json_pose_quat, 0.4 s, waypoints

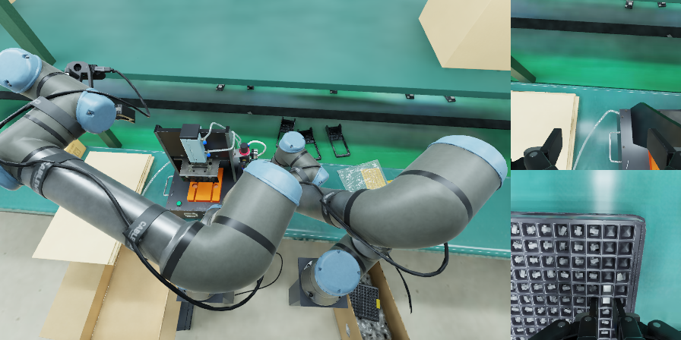R 363 -30 43, 0 18 -98, -100 -1 0, 17. L 374 442 416, 47 -1 -88, 0 -100 1, 88. Camera -126 1 953, 53 4 -85, 4 -100 -2
{"right": {"position": [0.363, -0.030, 0.043], "rotation": [0.064, -0.707, 0.701, 0.061], "gripper": 0.017}, "left": {"position": [0.374, 0.442, 0.416], "rotation": [0.005, 0.970, 0.004, 0.242], "gripper": 0.088}}

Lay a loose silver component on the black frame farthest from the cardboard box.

{"right": {"position": [0.362, -0.031, 0.044], "rotation": [0.060, -0.704, 0.705, 0.061], "gripper": 0.000}}
